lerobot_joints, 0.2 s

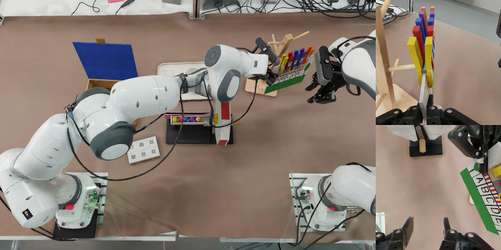R joints -7 -40 15 -151 25 110 -89, 328 -409 304, -5 22 -97, 99 -8 -7, 45. L joints -53 55 -14 -63 -30 167 33, 441 -312 246, 17 -78 -60, -91 -35 20, 4. Camera -43 27 1046, 32 1 -95, 0 -100 -1
{"right_j1.pos": -7.3, "right_j2.pos": -40.1, "right_j3.pos": 15.3, "right_j4.pos": -151.3, "right_j5.pos": 24.7, "right_j6.pos": 110.1, "right_j7.pos": -89.1, "right_grip.pos": 53, "left_j1.pos": -53.0, "left_j2.pos": 54.9, "left_j3.pos": -13.9, "left_j4.pos": -62.9, "left_j5.pos": -29.9, "left_j6.pos": 166.7, "left_j7.pos": 32.8, "left_grip.pos": 5}

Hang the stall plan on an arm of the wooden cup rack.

{"right_j1.pos": -7.3, "right_j2.pos": -40.1, "right_j3.pos": 15.3, "right_j4.pos": -151.3, "right_j5.pos": 24.7, "right_j6.pos": 110.1, "right_j7.pos": -89.1, "right_grip.pos": 53, "left_j1.pos": -52.4, "left_j2.pos": 55.9, "left_j3.pos": -14.4, "left_j4.pos": -61.7, "left_j5.pos": -29.8, "left_j6.pos": 166.3, "left_j7.pos": 33.3, "left_grip.pos": 0}
